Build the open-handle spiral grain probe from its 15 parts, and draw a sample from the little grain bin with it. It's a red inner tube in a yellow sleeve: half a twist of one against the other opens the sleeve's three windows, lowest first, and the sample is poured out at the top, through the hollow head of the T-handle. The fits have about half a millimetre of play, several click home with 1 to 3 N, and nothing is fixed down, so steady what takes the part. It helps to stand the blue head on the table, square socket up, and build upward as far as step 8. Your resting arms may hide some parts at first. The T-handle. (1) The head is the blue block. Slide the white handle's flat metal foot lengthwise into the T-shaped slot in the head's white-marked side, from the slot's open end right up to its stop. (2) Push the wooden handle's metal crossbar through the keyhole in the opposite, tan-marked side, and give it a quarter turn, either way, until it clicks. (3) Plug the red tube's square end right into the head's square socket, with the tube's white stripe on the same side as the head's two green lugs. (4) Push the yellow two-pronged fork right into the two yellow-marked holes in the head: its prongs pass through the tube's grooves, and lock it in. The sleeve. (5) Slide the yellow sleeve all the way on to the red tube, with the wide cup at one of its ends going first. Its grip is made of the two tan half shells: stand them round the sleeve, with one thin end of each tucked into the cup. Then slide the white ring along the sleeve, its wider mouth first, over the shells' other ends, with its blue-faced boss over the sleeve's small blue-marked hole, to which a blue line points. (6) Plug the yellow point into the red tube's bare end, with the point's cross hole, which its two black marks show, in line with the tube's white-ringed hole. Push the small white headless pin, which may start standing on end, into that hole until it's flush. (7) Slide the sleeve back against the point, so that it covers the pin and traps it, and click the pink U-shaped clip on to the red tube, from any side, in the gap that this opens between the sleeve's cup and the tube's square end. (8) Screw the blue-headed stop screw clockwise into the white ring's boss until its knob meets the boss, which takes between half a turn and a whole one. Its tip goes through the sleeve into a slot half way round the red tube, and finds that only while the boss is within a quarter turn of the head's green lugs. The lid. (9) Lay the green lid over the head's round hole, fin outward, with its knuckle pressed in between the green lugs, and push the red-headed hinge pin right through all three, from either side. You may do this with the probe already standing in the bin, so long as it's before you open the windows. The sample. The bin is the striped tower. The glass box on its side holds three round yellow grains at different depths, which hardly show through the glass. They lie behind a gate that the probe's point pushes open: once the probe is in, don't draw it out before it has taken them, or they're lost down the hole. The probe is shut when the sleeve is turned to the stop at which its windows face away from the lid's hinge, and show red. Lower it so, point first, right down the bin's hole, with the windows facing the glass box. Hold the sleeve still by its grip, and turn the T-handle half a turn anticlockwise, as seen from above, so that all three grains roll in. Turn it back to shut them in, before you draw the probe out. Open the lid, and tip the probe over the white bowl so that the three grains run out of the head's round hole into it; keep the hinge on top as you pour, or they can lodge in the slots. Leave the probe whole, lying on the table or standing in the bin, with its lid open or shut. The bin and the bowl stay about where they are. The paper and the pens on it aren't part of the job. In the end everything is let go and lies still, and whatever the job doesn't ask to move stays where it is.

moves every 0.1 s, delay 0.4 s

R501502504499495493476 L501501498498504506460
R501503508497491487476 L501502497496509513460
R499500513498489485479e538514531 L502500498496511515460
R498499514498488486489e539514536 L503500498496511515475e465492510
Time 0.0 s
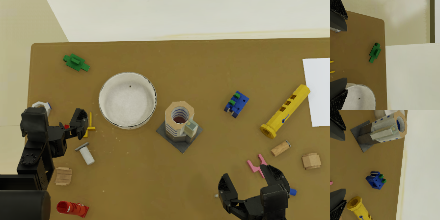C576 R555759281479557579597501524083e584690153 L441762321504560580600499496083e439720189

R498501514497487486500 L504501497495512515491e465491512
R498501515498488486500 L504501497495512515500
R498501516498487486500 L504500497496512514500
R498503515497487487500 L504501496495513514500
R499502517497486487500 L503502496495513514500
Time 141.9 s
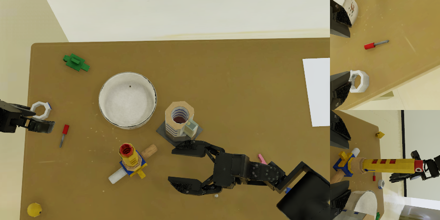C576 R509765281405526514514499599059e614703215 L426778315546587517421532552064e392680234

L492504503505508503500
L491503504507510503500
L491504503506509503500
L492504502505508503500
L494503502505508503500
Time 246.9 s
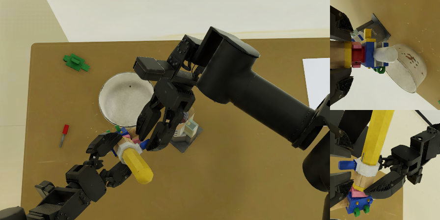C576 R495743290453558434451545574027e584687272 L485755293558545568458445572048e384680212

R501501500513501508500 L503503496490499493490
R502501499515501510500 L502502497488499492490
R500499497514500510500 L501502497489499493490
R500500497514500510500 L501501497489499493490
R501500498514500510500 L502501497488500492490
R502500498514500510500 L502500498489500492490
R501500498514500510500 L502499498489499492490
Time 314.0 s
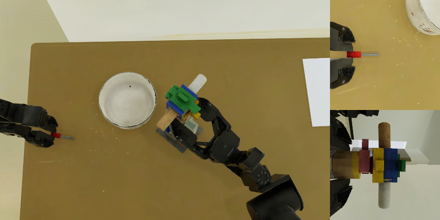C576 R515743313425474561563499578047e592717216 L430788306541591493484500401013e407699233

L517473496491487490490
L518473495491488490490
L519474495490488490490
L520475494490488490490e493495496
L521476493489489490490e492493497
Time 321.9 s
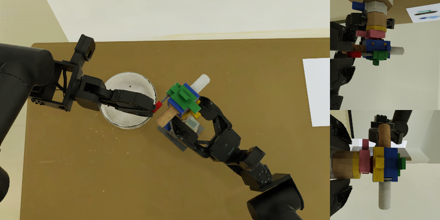C576 R515743314425475561564499577047e592717216 L503723306597500475501400502013e428680264

R498500497
R498500498
R498500498 L502500502
R498500497 L504500504
R498500497 L504500504
R498500498 L504500504
R498500497 L504500505
R498500497 L504500504
R498500498 L504500504
R498500497 L505500505
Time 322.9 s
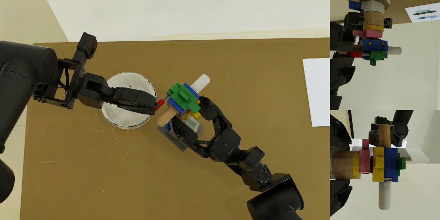C576 R515743314425475561564499577047e592717216 L504723308597500475501400502013e431680266

R498500497 L505500505
R497500496 L505500505
R498500498 L504500505
R498500498 L504500504
R498500498 L504500504
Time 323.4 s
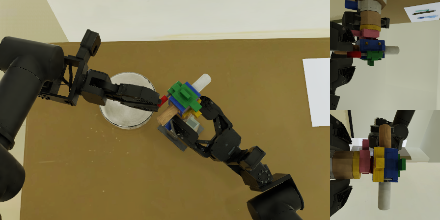C576 R515743314426475562564499577047e592717216 L506723310597500475501400502013e436679268

R497500497 L502500503
R497500496 L501500502
R497500496 L500500500
R497500496
R497500496
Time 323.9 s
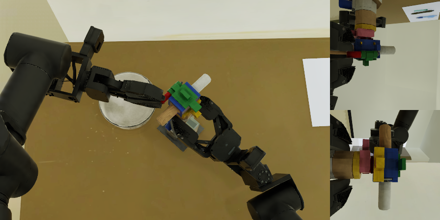C576 R516743315426475562564499577047e592717216 L508723312597500475501400503013e441678269

R497500496
R497500496
R498499498
R500499500
R500499500500500500514 L500500500499500500514
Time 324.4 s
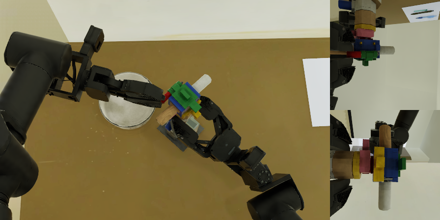C576 R516743314426475562564499577047e592717216 L508723312597500475501400502013e442678269

R500499500500500500513 L501500500499500500513
R500499500500500500511 L501500500500500500511
R503498503500501500505 L500501499500500500505
R504497503
R503497503 L500502499
R503497503 L500502499
R503497503 L500502499
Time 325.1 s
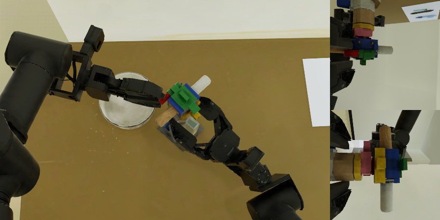C576 R515744314425475561563499578058e592717216 L508723312597500476500400502024e442678269

R503497503 L500502499
R503498504 L500502499
R513502493 L487502501
R522506482501500501500 L474502503502500500500
R525506478497500501500 L471506503506499501539
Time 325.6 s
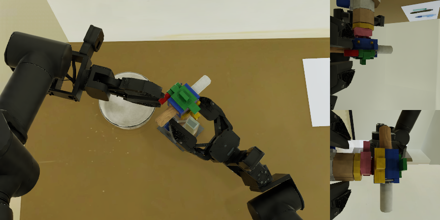C576 R515743314425476561563499578059e593717216 L508723312597499476500400502025e442678269

R522503479493500500500 L472507501509498500539
R515492479489499501500 L476506499513497498530
R508486479485499502500 L480507497516496497512
R502481479483498503500 L484506496517496496500
R499480479481498503500 L486508495517496496500
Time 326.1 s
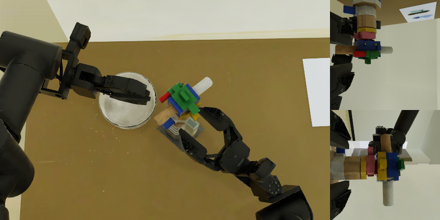C576 R522745306424477561563501578059e598714211 L499724314597500476499400496043e438678268

R498479481481499503500 L490509495517496497500
R496478481482499503500 L492510495516496498500
R496478484482500502500 L495510495516497498500
R496478487482501502500e523466503 L497511495517497498500
R494479489482501503500e518470505 L500512495517496499500
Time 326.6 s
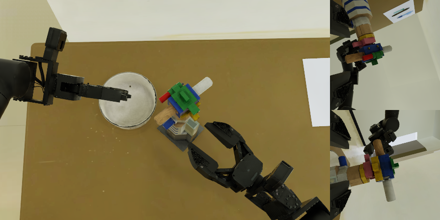C576 R525740296424494565561527574059e618699204 L490727314599501484495406465063e418682259

R494480491482502503500 L502512495516496499500
R494480493483503502500 L505512495516497499500
R493480493482503503500 L508513495517496500500
R492481495482504503500 L510513496517496500500
R492481497483504502500 L511512495516497500500
